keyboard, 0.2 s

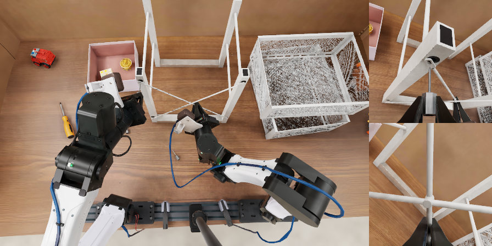R 45 716 317, -16 9 98, 68 -71 17, 4. L -121 554 268, 26 52 82, 88 -48 2, 12. Camera 893, 0 94 34, 100 0 0

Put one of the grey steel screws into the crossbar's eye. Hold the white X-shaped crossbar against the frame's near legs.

R> x4 L> x12
